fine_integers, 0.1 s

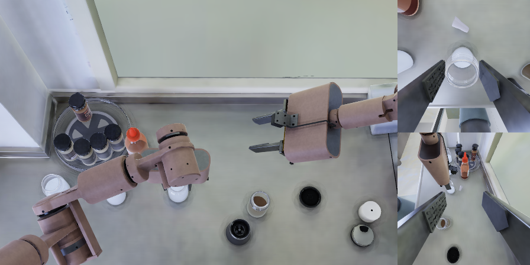R 455 -115 264, 10 70 -70, 99 -14 1, 58. L 394 67 79, -1 1 -100, 0 -100 -1, 52. Camera 65 11 1230, 38 0 -93, 1 -100 0
45489,-11485,26364,-18937,-16478,-7990,5805,39450,6669,7895,-31331,-33,159,5178

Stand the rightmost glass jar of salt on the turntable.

45284,-11496,26043,-19025,-16473,-7888,5758,39443,6672,7891,-31335,-41,148,1040
